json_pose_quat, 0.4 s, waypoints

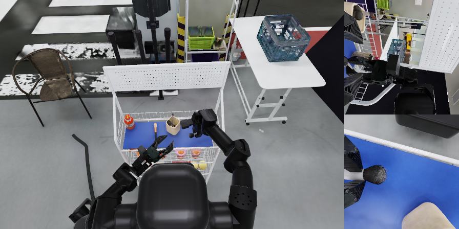R 574 -157 61, 0 8 -100, 96 28 2, 17. L 470 15 203, 70 -71 0, -70 -70 13, 54. Camera -97 -11 1277, 57 1 -82, -2 -100 -2
{"right": {"position": [0.574, -0.157, 0.061], "rotation": [0.026, -0.599, -0.799, -0.032], "gripper": 0.017}, "left": {"position": [0.470, 0.015, 0.203], "rotation": [0.316, 0.668, -0.227, 0.634], "gripper": 0.054}}

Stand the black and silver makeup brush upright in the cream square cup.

{"right": {"position": [0.566, -0.120, 0.133], "rotation": [0.105, -0.679, -0.684, -0.244], "gripper": 0.000}, "left": {"position": [0.471, 0.013, 0.203]}}
